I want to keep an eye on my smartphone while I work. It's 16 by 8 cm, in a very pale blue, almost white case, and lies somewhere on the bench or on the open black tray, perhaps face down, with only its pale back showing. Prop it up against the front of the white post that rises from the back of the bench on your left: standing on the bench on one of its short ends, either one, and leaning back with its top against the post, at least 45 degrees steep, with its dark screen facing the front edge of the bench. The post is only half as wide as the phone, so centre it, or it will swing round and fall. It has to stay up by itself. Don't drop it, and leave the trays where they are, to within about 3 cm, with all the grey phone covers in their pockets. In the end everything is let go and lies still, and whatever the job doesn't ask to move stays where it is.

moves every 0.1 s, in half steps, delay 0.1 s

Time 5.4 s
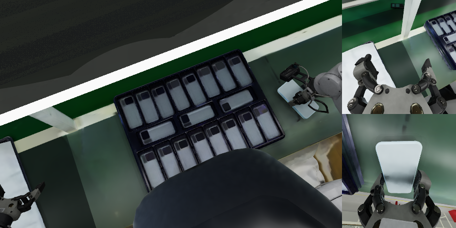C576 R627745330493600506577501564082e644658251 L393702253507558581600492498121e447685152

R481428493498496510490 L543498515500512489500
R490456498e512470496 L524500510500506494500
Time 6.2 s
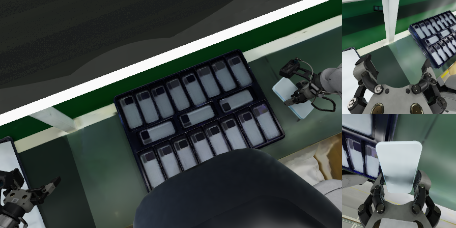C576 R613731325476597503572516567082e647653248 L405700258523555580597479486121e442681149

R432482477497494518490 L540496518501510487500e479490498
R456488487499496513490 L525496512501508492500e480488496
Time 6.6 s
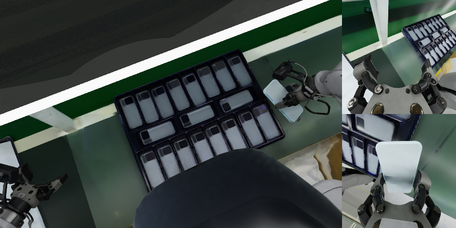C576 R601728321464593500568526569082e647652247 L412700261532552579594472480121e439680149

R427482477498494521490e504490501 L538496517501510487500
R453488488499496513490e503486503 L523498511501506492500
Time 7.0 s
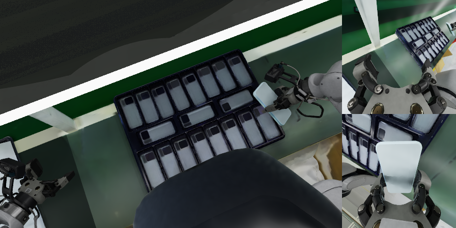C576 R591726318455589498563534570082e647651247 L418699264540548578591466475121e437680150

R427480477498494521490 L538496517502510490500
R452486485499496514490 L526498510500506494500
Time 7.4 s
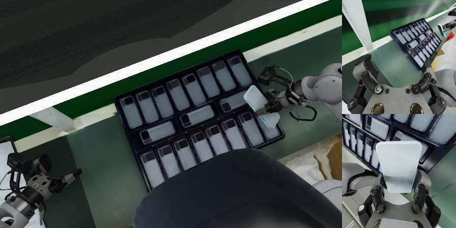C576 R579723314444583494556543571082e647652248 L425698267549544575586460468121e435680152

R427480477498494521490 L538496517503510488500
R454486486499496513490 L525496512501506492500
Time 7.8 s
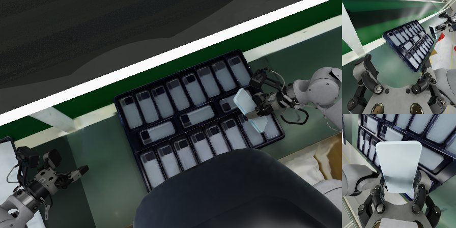C576 R569721310436577492550549572082e647653248 L431697269555540573582455464121e434680154

R427478477498492521490 L538496517501512487500
R454486486499496513490 L523498511501506492500
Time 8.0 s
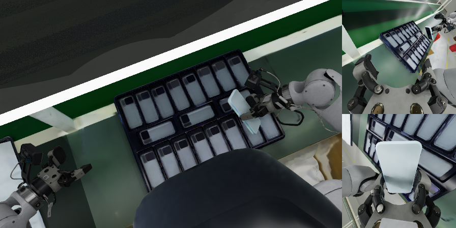C576 R562719308431572490545553572082e646653250 L435697271559538571578452460121e433681156

R452484485499496513490 L525498512500506494495
R438480482497496518490 L533496515502508490495
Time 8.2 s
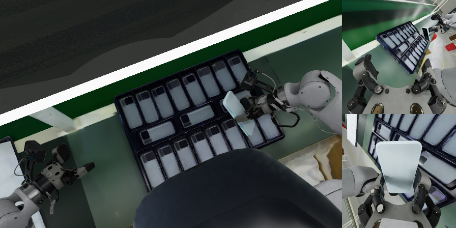C576 R557718307428568488541556572082e646654251 L438697272562536570576450458120e433681158

R428478476497494523490 L540494518501510487500
R451484487499496514490 L525498512501508492500
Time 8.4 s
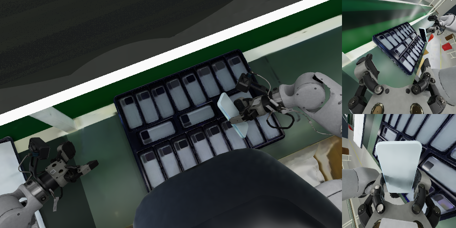C576 R552717305424564486536559572082e645655252 L441696274565533568573447456117e432682159

R451482487499496514490 L525496512501508492500
R438478484499496519490 L533496515503508488500
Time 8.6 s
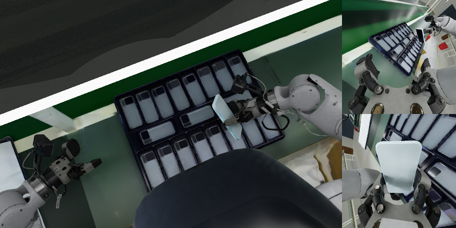C576 R546715303421559485532561572082e644658252 L444696275569530566569445453117e432682161

R425476477497496523490 L540494518503510486500
R448482484498496516490 L527498513501506492500
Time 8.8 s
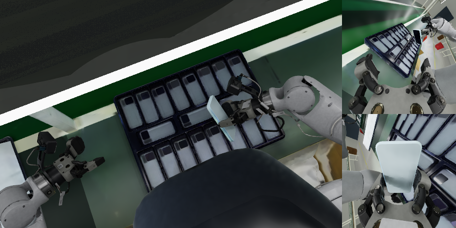C576 R541714301418555483528563572082e642661252 L447695276572527564566443451117e432683163

R449482486499496514490 L525496512501506492500
R439480484499496519490 L533496515500510489500
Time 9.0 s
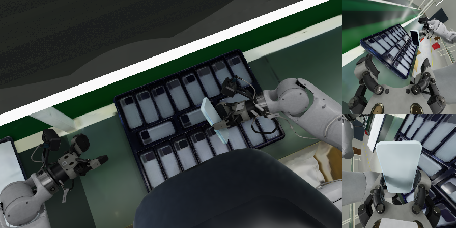C576 R536713299416550481523565572082e640665252 L450695278574525563563441449117e432684165

R427476477497496523490 L540496518501512487500e494504526
R450482484498498516490 L525496512501506492500
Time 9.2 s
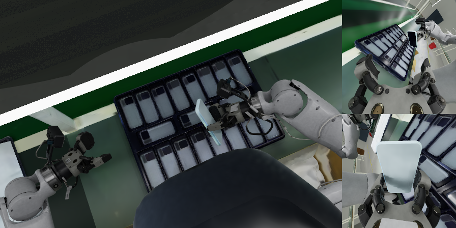C576 R530711297413545480518567572082e638669252 L453695279577522560559439447117e432684167

R451482487498498516490 L526496510501506492500
R439480484499496519490 L533494515502508490500
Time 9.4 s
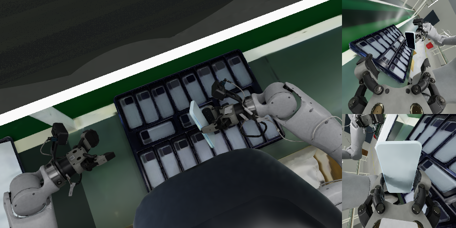C576 R524710295411539478513569572082e634673252 L456694281579519558555437445117e431685169

R427476477497494523490 L542494519503512488500
R451480487498498516490 L527496513501508492500
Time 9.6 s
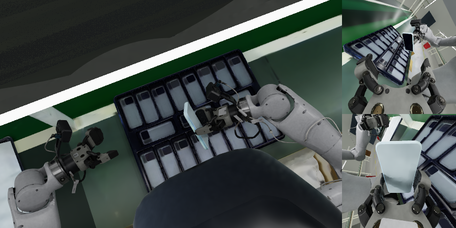C576 R519708293409534476508570571082e632676252 L460694282581516556551436443117e432686171

R451482487498498516490 L525496512502506490500
R440480483497496518490 L533496515503508488500
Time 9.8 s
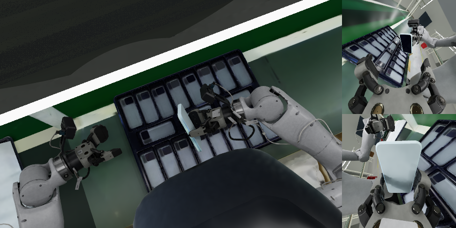C576 R514707292408529475503571571082e628680252 L462693283583513554548434442117e432686174

R428476476496494522490 L543496517503512488500e501504530
R453482488498498516490 L527496513501508492500e494500519
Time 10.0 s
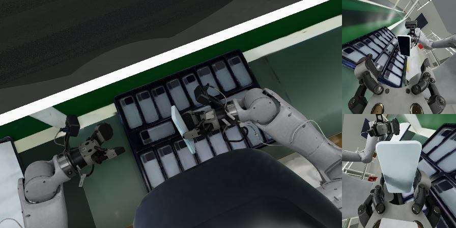C576 R506705289406521472496571570082e623684252 L467693285586508550542433439117e433687177

R453482488496498520490 L533498515500508489500
R444480484497494525490 L544498520501512486500
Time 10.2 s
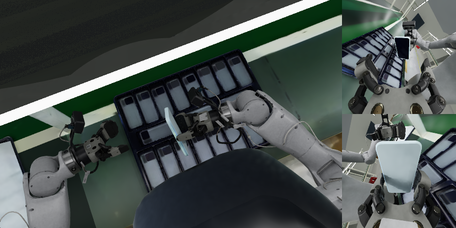C576 R503704288406517472493572569082e620687252 L469693286587506548539432438117e433687179

R454482486496496520490 L539498516503510488500
R461484491496496522490 L533496515502508490500
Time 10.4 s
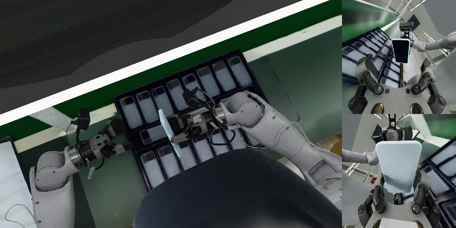C576 R498703286405510470485572568082e616690252 L473693288589501545533430436117e434688182

R462486491497494525490 L533498515501508492500
R471488493495498517490 L528498511500506494500
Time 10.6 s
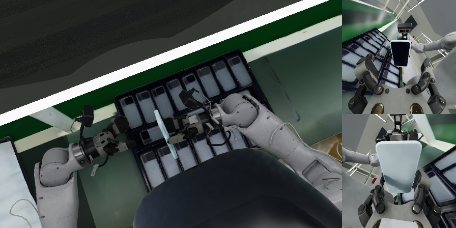C576 R494702285405502467479571567082e612692251 L476692289590498543529430435117e435689185

R475488497496500509490 L522498509
R476488495500500506490 L522500509e502502505
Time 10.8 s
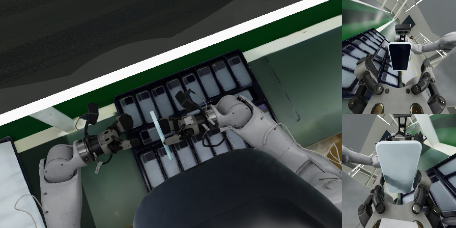C576 R492701284406497467475571566082e609693251 L479692290591497541527429435117e436690186

R477488493 L524500510e502502505
R486490497 L513500505
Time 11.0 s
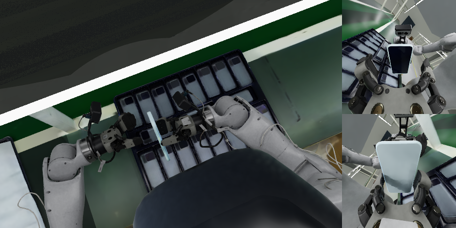C576 R489701284406496467474570566082e607694251 L481692291591496541527429435117e436690187

R488490497 L511498504
R487490499 L513498505
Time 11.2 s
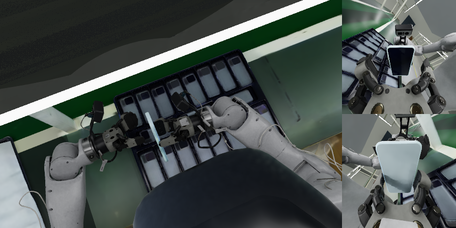C576 R488700283406496467474570566082e606694251 L482693292591497541527429435117e437690187

R486490497 L515498506
R488490497 L513498505
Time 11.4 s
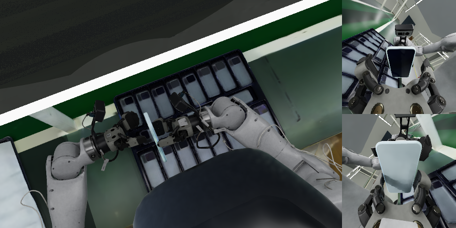C576 R487700283406496467474570566082e605695251 L483693292591497541527429435117e437690188

R488490497 L513498505
R488490497 L513498505
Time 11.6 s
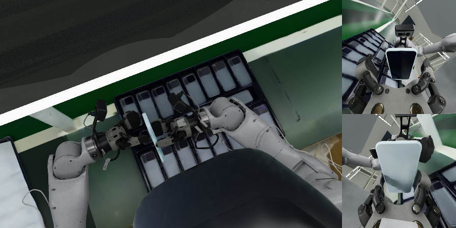C576 R486700283406496467474570566082e604695251 L485693292591497541527429435117e438690188

R492490499 L509496504
R496492500 L504496501
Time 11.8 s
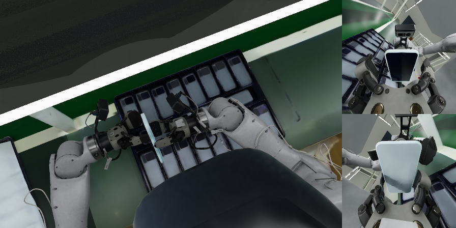C576 R485700282406496467474570566082e604695251 L486693293591497541527429435117e438691189

R497494501
R499494502
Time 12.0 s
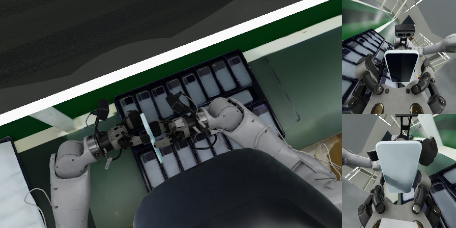C576 R485699282406496467473570566082e603695251 L486692293591497541527429435117e438691189

R499494502
R499494502
R499494502
R500496500
hold
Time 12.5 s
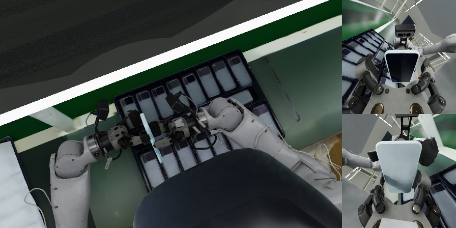C576 R484699282406496467473570566082e603695251 L486692293591496541527429435117e438691189

hold
hold
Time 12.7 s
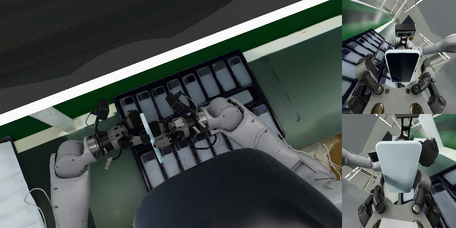C576 R484699282406495467473570566082e603695251 L486692293591496541527429435117e438691189

hold
L503496497500500500482
L505490493500500500482
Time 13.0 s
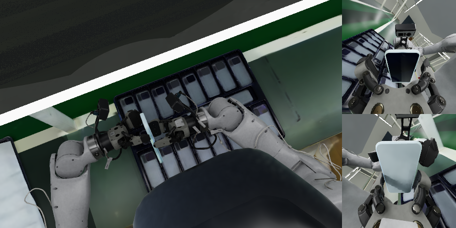C576 R484699282406495467473570566082e603695251 L486692293591496541527429435113e439691189

L503492493500500500460
L500500496500498500462
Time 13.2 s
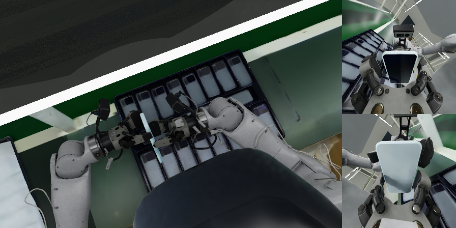C576 R484698282406495467473570566082e603695251 L487690292591496541526429434089e439691188

L496504499500498500474
L498502499500500500476
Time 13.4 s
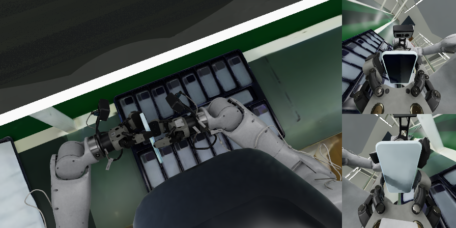C576 R484698282406495467473570566082e603695251 L487690292591496541527429434087e439691188

L498502499500500500476
L498502499500500500476
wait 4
R499500502499500502523
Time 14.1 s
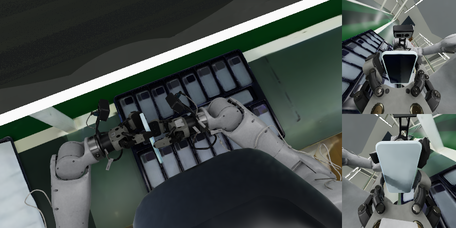C576 R484698282406495467473570566082e603695251 L487690292591496541527429434087e439691188

R499500502499500502523
R500502500500498500518
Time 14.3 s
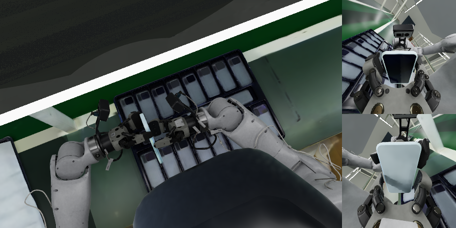C576 R484698282406495467473570566093e603696251 L487691292591496541527429435087e439691188

hold
hold
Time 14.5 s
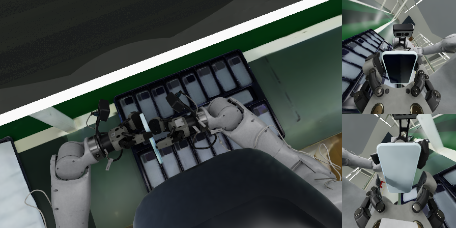C576 R484698283406494467473570566104e603696251 L487691292591496541527429435087e439691188

hold
hold
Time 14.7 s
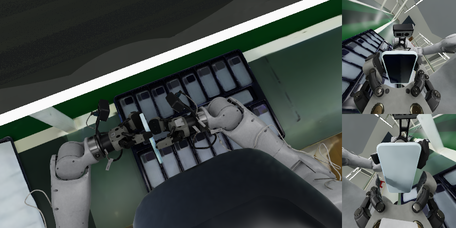C576 R484698282406495466472570566104e603695251 L487691292591496541527429435087e439691187

R517500507 L480500492
R533500513 L461502484
R540502518 L445514487500492506490
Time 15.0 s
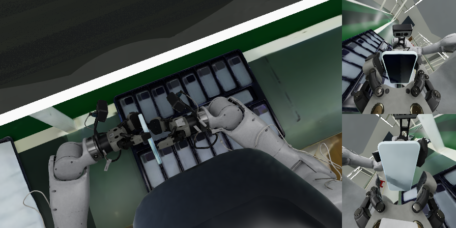C576 R486698283406494466472570566104e604695251 L484690291591496541526430434087e438690187

R536504517 L441520491497486512490
R535502514 L440520493498478516490
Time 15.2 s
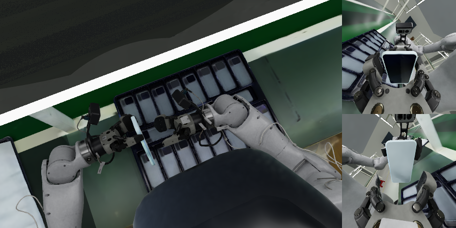C576 R490698285406494466472570566104e607694252 L479692290590498544531430435087e436689184

R535504516 L441520496498472521490
R533506513 L444524495498470521490
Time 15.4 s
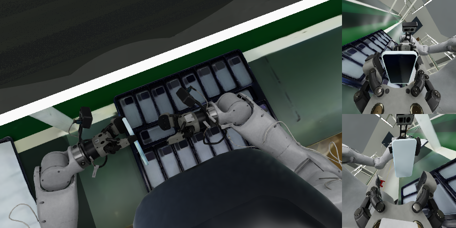C576 R493698286406494466471570566104e609693253 L472694290585505552541432439087e435689180

R533504515 L442522494498470521490
R520504508 L442522494496470520490
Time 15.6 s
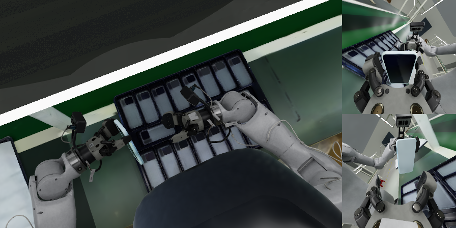C576 R497698288406494466471570566104e611692253 L465697290576513563556437446087e437689173

R509504504 L441522496498470521490
R503504499 L444522495498470521490
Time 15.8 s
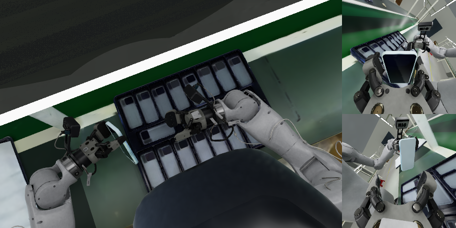C576 R498698288406494466472570566104e612691253 L460699289570518569564440452087e438689169

L446520496498470521490
Re494506489 L446520496498470521490
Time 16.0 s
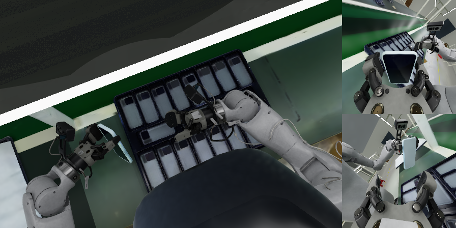C576 R498698288406494466472570566104e612691253 L452702289557525578576447462087e441689165

Re494508489 L444520495499470519490e543508474
L444520495499470519490e545508479
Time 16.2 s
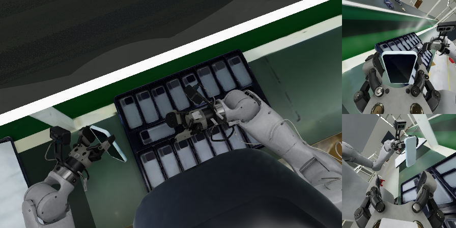C576 R498698288406494466472570566104e611692252 L446704289546530583583453471087e445689162

L443520497499470519490
L445520497498470521490
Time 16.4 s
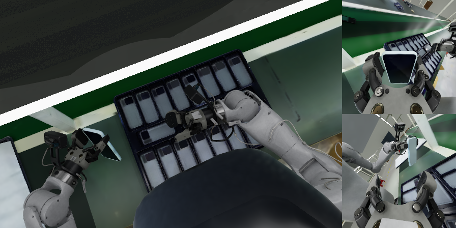C576 R498698288406494466472570566104e611692252 L440707288534533588589459481087e449690160

L445520497498470521490
L446520496499470519490
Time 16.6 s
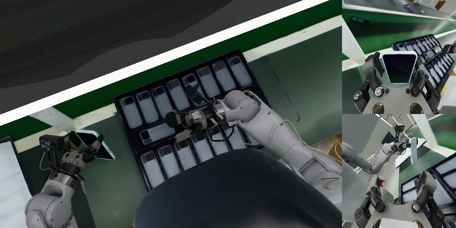C576 R498698288406494466472570566104e611692252 L435708288524536590593465489087e451690159

L446520496498470521490
L446520496498470521490
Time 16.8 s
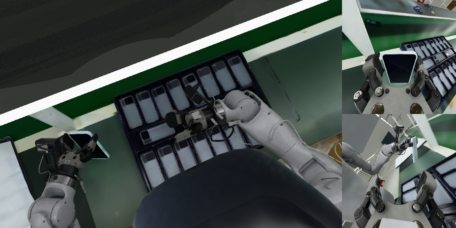C576 R498698288406494466472570566104e611692252 L427711287508539592597474503087e455690157

L448520496499470519490
Re493506491 L449522499499472519490
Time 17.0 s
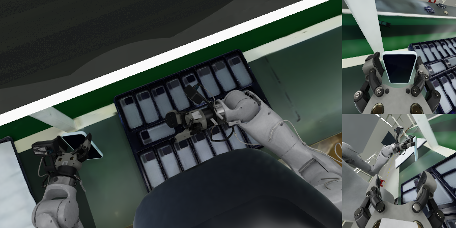C576 R498698288406494466472570566104e611692252 L420713287494539592597482514087e458691157

Re492508488 L451524500498472521490
L472516500500484511490
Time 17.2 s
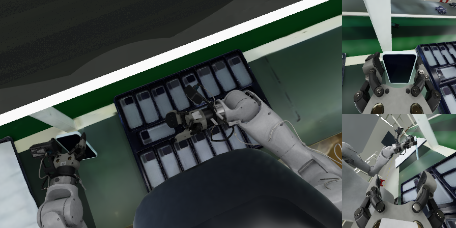C576 R498698288406494466472570566104e610693251 L414715287481538590596490525087e461691158

L481512505501484509490
L469514507499478514490
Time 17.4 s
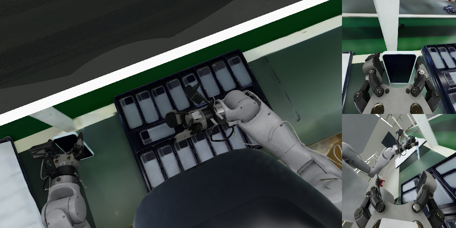C576 R498698288406494466472570566104e610693251 L413716287477538590596492528087e462692158

L484512509498486510490
L488510513500492504490
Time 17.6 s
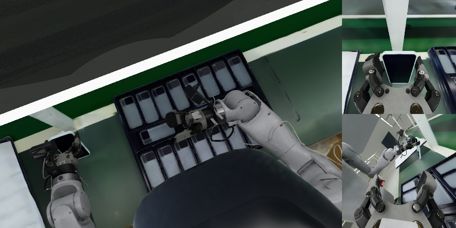C576 R498698288406494466472570566104e610693251 L410717287469537587594497535087e463693160

L483510515500494504490
L486512514
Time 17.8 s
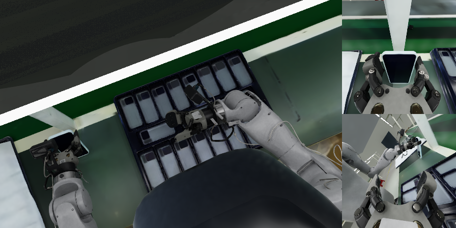C576 R498698288406494466472570566104e610693251 L409718288466537587593499537087e464693161

L492506510
L496504509
